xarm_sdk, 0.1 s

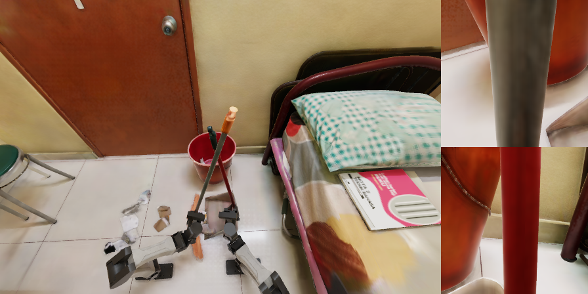R 292 -213 173, 98 -21 -2, -20 -96 20, 17. L 270 20 142, 95 -10 -29, -18 -96 -23, 15. Camera -86 -115 1209, 62 -3 -78, -5 -100 0
right.set_servo_cartesian([291.9, -213.2, 172.7, 95.1, -78.2, 72.9])
right.set_gripper_position(191)
left.set_servo_cartesian([270.3, 19.5, 141.6, -142.6, -68.2, -45.8])
left.set_gripper_position(170)

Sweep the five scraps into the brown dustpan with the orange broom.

right.set_servo_cartesian([291.9, -213.2, 172.8, 95.6, -78.1, 72.5])
right.set_gripper_position(0)
left.set_servo_cartesian([262.8, -12.7, 128.3, -150.1, -67.8, -38.9])
left.set_gripper_position(0)
